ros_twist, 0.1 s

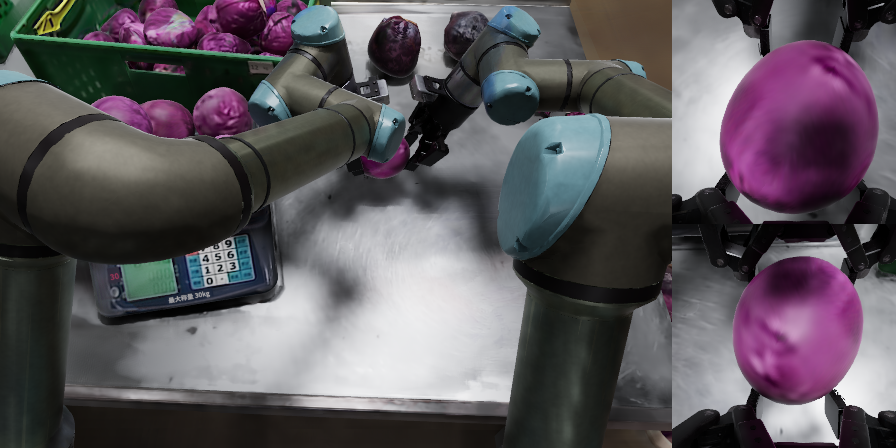R 681 -64 80, -8 47 -88, 99 15 -1, 54. L 672 40 79, 4 -19 -98, -98 -18 0, 81. Camera -6 15 859, 55 6 -83, 6 -100 -3

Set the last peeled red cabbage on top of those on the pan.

right_twist: {linear: {x: -0.010, y: 0.036, z: 0.038}, angular: {x: 0.00, y: 0.00, z: 0.00}}
right_gripper: {position: 0.054}
left_twist: {linear: {x: -0.007, y: 0.034, z: 0.038}, angular: {x: 0.00, y: 0.00, z: 0.00}}
left_gripper: {position: 0.080}
